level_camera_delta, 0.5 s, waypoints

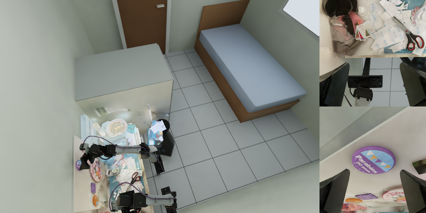R -569 1193 240, -93 21 -30, -13 57 81, 87. L -204 1265 -11, -46 87 -14, -26 2 96, 87. Camera 1583, 0 85 52, 100 0 0

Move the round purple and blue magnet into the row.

R497498497499505500501 L500500500
